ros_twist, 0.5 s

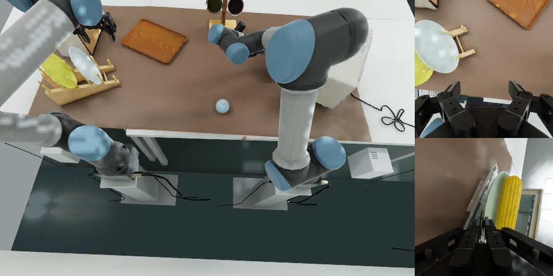R 536 -242 118, 25 -82 -52, 17 -49 86, 5. L 359 407 312, 0 0 -100, 14 -99 0, 80. Camera -242 6 897, 37 0 -93, 4 -100 2

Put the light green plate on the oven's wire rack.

right_twist: {linear: {x: 0.014, y: -0.171, z: -0.003}, angular: {x: -0.06, y: 0.05, z: -0.35}}
right_gripper: {position: 0.000}
left_twist: {linear: {x: 0.000, y: 0.000, z: 0.000}, angular: {x: 0.00, y: 0.00, z: 0.00}}
left_gripper: {position: 0.080}
